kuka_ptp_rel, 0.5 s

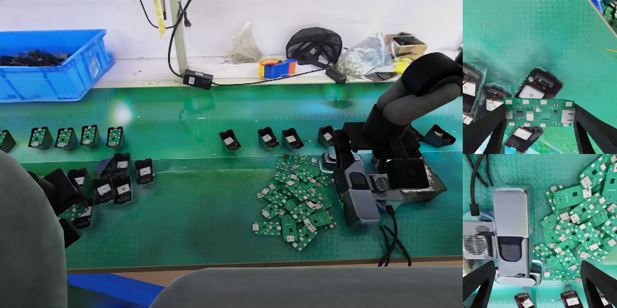R joints -30 86 -19 -140 -10 -49 -88, 356 -195 160, 0 -3 -100, 3 100 -3, 78. L joints -71 105 -89 -117 -43 -26 -34, 304 391 86, 23 2 -97, -68 72 -14, 59. Torso joints 499. Base. Camera 65 58 505, 69 0 -72, 0 -100 -1

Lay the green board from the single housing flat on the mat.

R: GRIP(77.6)
L: PTP_REL {A1 0.00, A2 0.34, A3 0.13, A4 -1.21, A5 1.76, A6 0.06, A7 -2.28}
L: GRIP(45.9)
